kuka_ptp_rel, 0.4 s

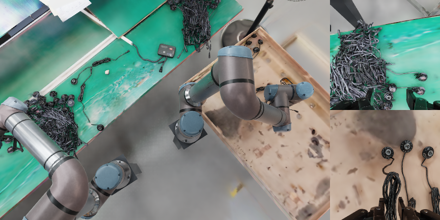R joints -33 -74 119 -134 -90 -12, -149 -714 185, 0 1 -100, 94 -34 0, 24. L joints 110 -90 102 -101 -89 20, 408 519 396, -1 0 -100, 0 100 0, 56. Camera -97 -16 1508, 19 -12 -97, -53 -85 0

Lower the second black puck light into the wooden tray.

R: PTP_REL {A1 1.16, A2 11.69, A3 -9.16, A4 -2.54, A5 0.02, A6 1.16}
R: GRIP(0.0)
L: GRIP(55.8)
